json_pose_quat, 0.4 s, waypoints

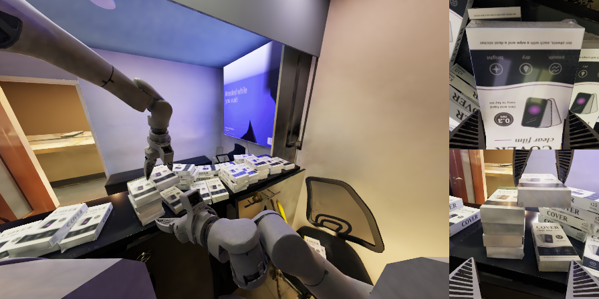R 140 216 114, 64 67 -37, 73 -69 0, 113. L 317 351 179, 26 28 -92, -72 69 1, 99. Base. Camera -237 24 481, 95 1 -31, 0 -100 -1
{"right": {"position": [0.140, 0.216, 0.114], "rotation": [0.220, -0.760, -0.329, -0.515], "gripper": 0.113}, "left": {"position": [0.317, 0.351, 0.179], "rotation": [0.178, -0.386, 0.902, 0.080], "gripper": 0.099}, "base": [0.000, 0.000, 0.000]}

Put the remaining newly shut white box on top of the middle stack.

{"right": {"rotation": [0.220, -0.761, -0.329, -0.514], "gripper": 0.114}, "left": {"position": [0.293, 0.427, 0.177], "rotation": [0.179, -0.370, 0.908, 0.076], "gripper": 0.097}}
